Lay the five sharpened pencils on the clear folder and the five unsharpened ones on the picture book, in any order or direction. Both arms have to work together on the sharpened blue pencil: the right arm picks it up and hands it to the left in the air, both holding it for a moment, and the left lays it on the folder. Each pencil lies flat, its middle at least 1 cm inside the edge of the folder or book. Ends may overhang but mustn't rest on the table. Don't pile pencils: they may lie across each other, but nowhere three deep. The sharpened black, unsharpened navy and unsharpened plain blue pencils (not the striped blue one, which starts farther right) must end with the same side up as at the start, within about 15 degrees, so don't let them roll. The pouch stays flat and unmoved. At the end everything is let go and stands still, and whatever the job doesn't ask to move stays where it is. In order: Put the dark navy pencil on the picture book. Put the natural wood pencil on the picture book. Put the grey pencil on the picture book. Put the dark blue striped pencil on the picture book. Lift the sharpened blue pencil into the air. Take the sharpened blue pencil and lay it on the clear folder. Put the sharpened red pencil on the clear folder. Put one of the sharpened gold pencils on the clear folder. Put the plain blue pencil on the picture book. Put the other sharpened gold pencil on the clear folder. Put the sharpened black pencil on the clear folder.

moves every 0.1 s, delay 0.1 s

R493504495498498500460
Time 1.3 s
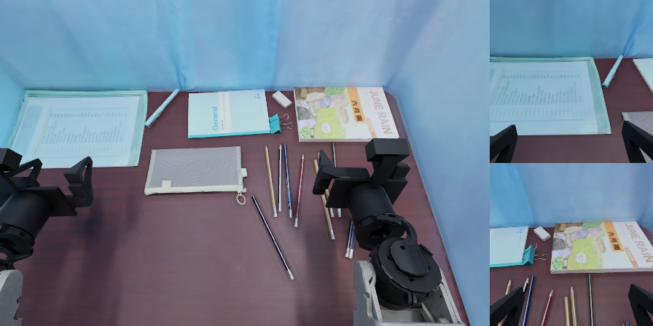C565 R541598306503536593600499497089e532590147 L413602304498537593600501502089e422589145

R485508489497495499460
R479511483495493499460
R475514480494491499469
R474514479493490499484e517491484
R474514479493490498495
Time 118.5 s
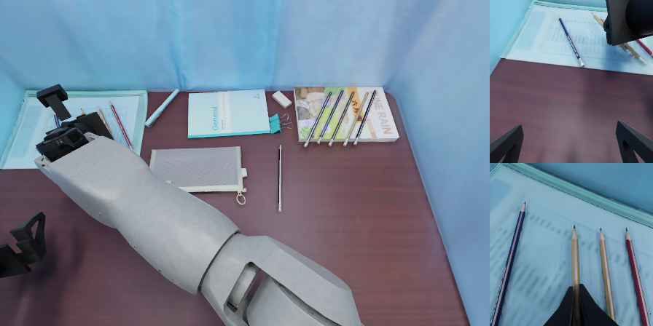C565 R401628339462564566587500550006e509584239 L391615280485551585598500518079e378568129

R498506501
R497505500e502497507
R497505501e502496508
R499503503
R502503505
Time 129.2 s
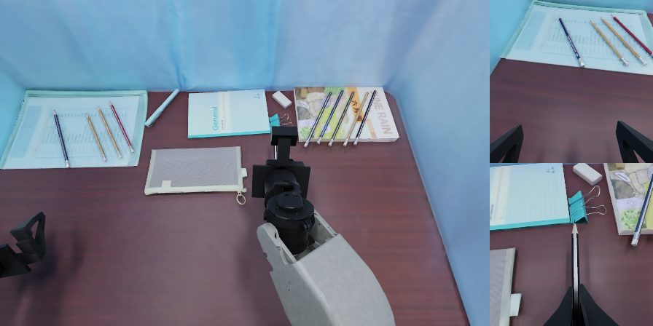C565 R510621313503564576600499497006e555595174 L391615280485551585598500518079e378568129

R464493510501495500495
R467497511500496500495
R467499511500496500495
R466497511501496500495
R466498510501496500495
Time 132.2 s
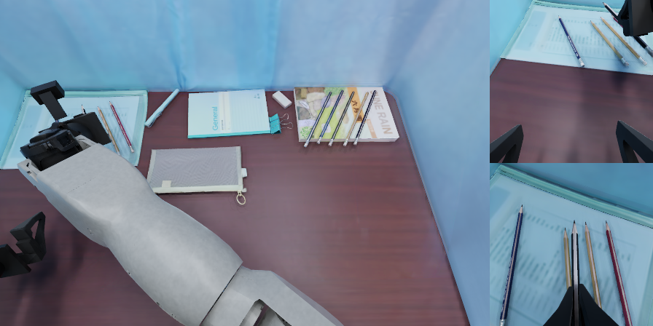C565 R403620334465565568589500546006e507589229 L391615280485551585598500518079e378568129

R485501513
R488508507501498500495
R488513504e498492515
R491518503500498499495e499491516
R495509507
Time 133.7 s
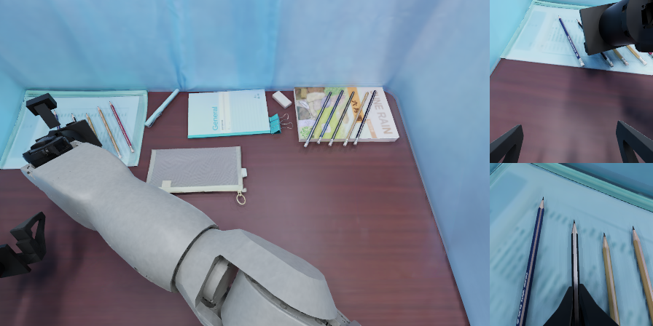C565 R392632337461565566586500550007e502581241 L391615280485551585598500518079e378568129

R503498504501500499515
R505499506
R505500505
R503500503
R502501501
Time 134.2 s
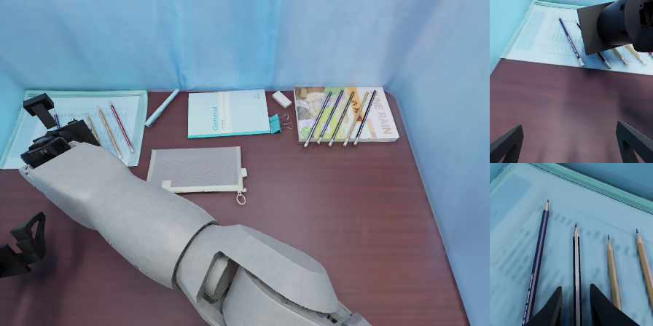C565 R391632337461564566586500551024e503581242 L391615280485551585598500518079e378568129

hold
hold
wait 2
R500492500
R500483500
R500473499
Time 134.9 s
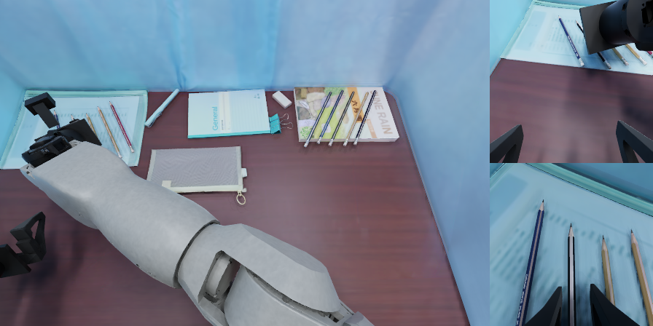C565 R392631337462564567586499551024e503581243 L391615280485551585598500518079e378568129

R499467498501500502500
R501466495503500503540
R503470491503500503540e517503502
R508476485503499502540e521506499
R512479482503499502522
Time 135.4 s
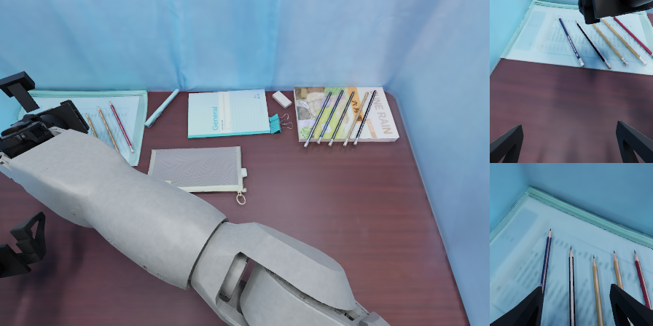C565 R393615336460560569587500550063e508582243 L391615280485551585598500518079e378568129

R514481479504500502510
R513486474503500502500
R508494483
R503500492
R500502497
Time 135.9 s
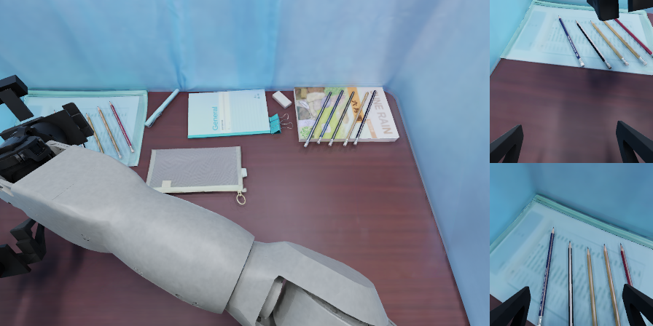C565 R399608328459556572587500550078e517586239 L391615280485551585598500518079e378568129

R499500498
R498500498
R498499498
R498499498
hold
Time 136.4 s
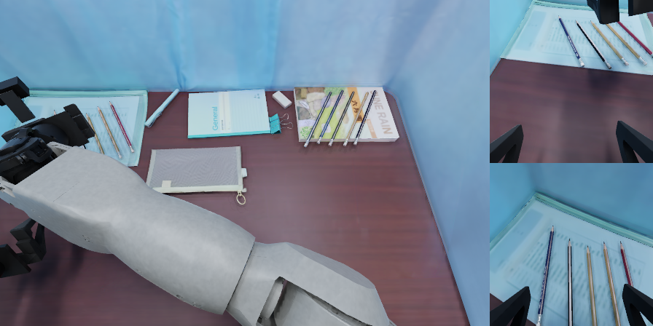C565 R399608328459556572587500550078e517586239 L391615280485551585598500518079e378568129

hold
hold
hold
hold
hold
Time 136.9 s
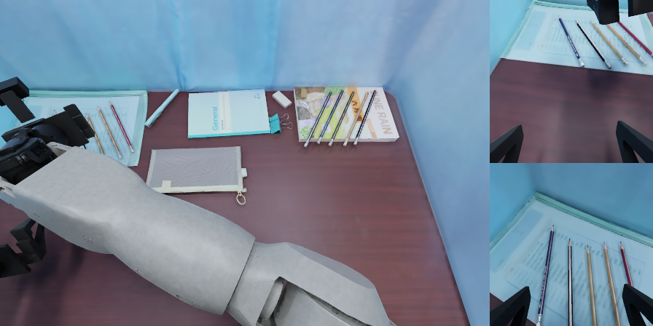C565 R399608328459556572587500550078e517586239 L391615280485551585598500518079e378568129

hold
hold
hold
hold
hold
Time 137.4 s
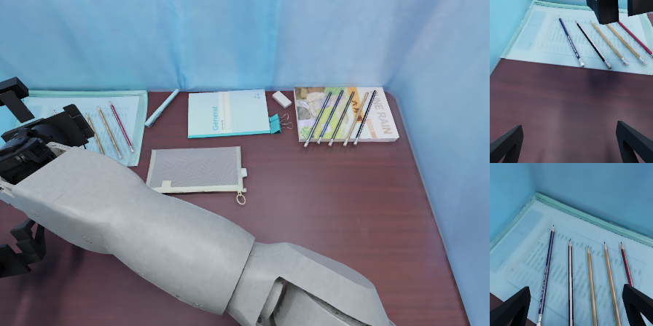C565 R399608328459556572587500550078e517586239 L391615280485551585598500518079e378568129

done
